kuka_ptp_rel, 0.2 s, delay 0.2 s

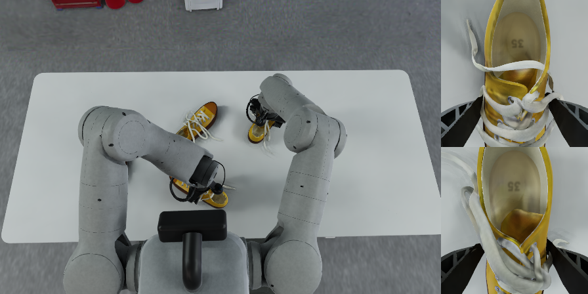R joints -165 74 106 -64 22 -26 33, 526 -250 42, 8 -4 -100, 58 82 1, 79. L joints -29 -96 54 -114 -79 26 -14, 252 0 51, -2 1 -100, -87 50 2, 79. Camera 14 -42 1157, 34 -2 -94, -2 -100 2

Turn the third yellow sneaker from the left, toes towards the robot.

R: PTP_REL {A1 0.14, A2 -0.07, A3 -0.02, A4 -0.02, A5 -0.09, A6 -0.06, A7 -0.07}
R: GRIP(37.4)
L: PTP_REL {A1 -0.53, A2 0.24, A3 0.01, A4 -0.19, A5 -0.02, A6 -0.02, A7 -0.21}
L: GRIP(37.8)
